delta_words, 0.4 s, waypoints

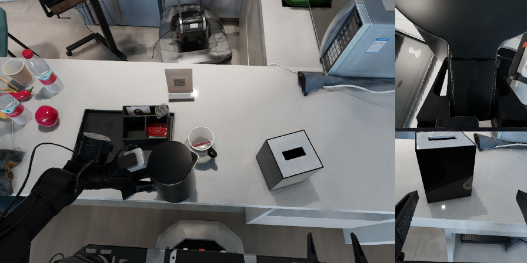R 343 691 34, 1 4 100, 100 -2 -1, 101. L -134 665 187, 67 71 20, 32 -3 -95, 29. Camera 855, 0 90 44, 100 0 0

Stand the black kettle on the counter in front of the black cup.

L right 62 down 15 near 4 tipaway 1 cw 3 tipleft 1 close 29
